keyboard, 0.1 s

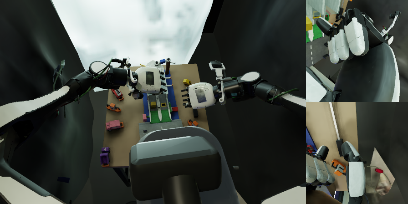R 189 709 414, 1 98 -18, 100 1 8, 30, tips 43 101 66, 46 45 72, 22 75 5, 35 74 -9, 46 75 -28. L -14 661 423, 11 94 -33, 99 -8 13, 33, tips 39 -103 73, 39 -44 75, 22 -73 14, 35 -74 -2, 50 -73 -16. Camera 765, 1 86 51, 100 -1 0

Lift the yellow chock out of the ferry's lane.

R> z5 L> d6 f6 s6 z6
